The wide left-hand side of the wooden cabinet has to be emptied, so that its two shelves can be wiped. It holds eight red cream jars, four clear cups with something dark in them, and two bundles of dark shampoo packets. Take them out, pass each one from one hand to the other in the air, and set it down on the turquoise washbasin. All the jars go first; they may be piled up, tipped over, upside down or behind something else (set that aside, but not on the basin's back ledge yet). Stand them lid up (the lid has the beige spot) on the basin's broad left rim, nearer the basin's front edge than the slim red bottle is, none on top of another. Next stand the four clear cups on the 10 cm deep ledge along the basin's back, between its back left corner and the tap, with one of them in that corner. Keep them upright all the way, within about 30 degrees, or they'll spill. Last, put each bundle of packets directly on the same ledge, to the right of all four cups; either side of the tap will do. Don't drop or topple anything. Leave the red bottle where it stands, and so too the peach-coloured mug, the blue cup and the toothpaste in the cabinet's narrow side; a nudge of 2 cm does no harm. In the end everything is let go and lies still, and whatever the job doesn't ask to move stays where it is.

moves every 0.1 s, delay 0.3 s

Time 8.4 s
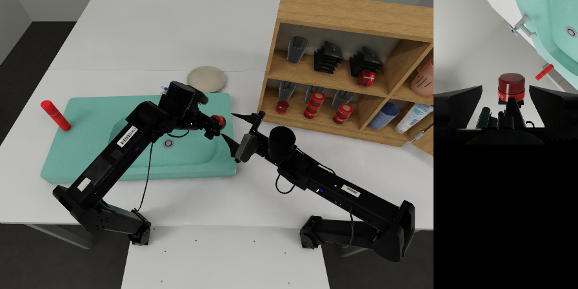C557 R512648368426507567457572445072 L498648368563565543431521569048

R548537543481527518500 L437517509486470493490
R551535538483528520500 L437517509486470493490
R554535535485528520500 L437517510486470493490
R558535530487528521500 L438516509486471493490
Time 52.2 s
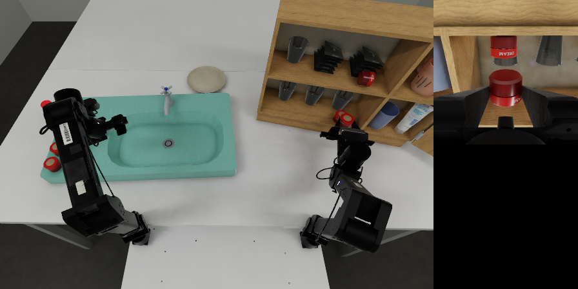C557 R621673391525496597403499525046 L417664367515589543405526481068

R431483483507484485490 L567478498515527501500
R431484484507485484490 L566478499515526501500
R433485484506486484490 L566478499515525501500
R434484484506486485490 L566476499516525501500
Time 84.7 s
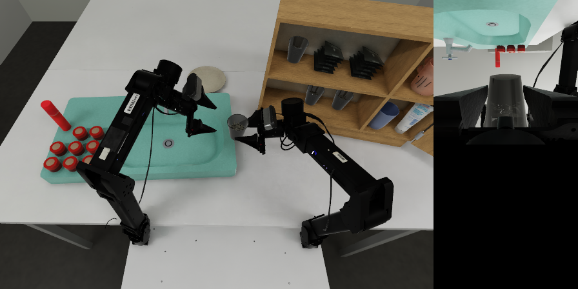C557 R515663370403523505494498400052 L500645369581558499502499600087

hold
hold
hold
hold
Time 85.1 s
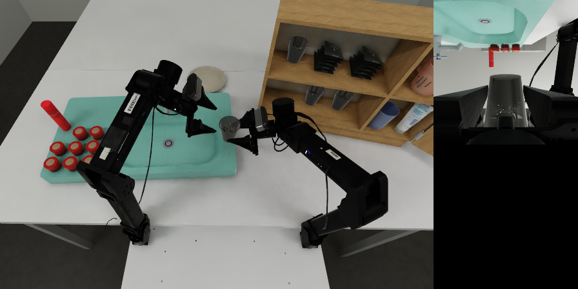C557 R510663369403522502497499400052 L500645368581558498503500600087

L509507500
L517513500
L526517502
L530519503503499500500
L525515503503498500500
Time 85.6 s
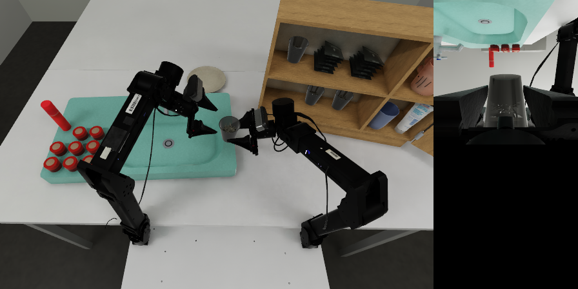C557 R510663369403522502497499400052 L502648368581558496503502600087

L518509504503498500500
L509502504502498500465
L504499503502499500465
L501499502502499500478
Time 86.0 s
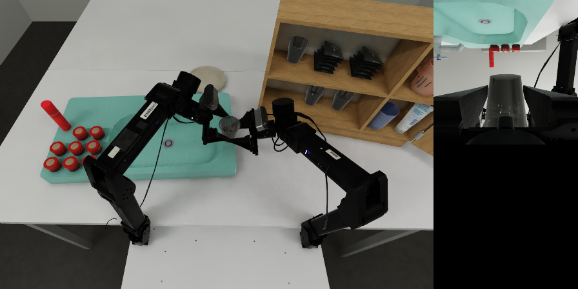C557 R510663369403522502497499400052 L512655367581558496504502600087

L501500502502499500489
R501499500500500500523 L501500502501499500489
R501499500500500500523 L501499502502499500489
R508497500500500500516 L494494502
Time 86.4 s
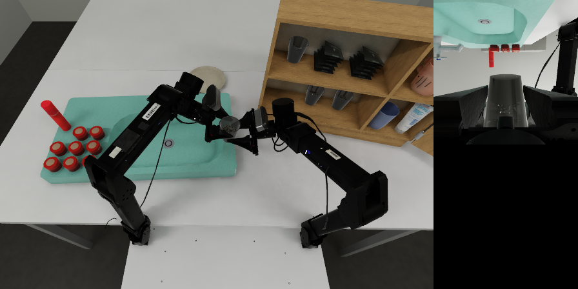C557 R510663369403522502497499400052 L513655368581558497503501600064

R515496499 L486489501
R528494498 L467485505500494500490
R537493497 L453485508500489499490
R546499501500508500508 L442492516500479499490
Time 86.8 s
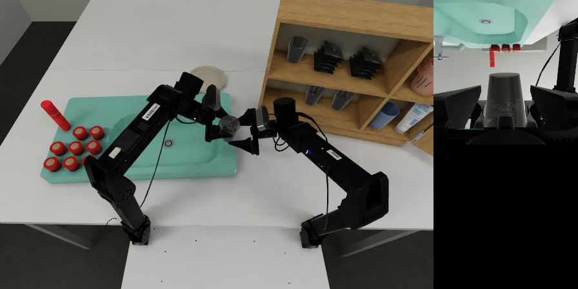C557 R512663370403522503496499400074 L512655369581558499502500600064

R550506504499517500508 L438501520500472499490
R548511511500525500500 L436506527500467500490
R546515517500530500500 L434506530501465500490
R545516520500533500500 L433507531501464499490
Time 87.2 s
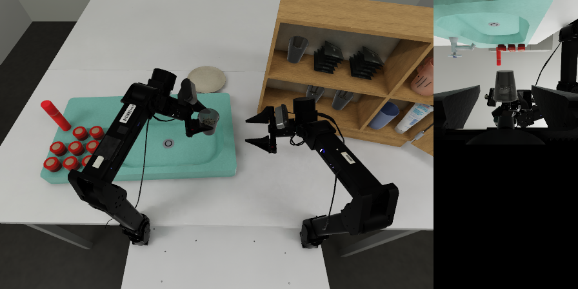C557 R528661371403523512488499401079 L493651373580558515481500598064

R545515521500534500500 L433507530501464499490
R545515521499534500500 L433506531501464499490
R545515521499534501500 L432505530501464499490
R546516520500534501500 L431505530501464500490
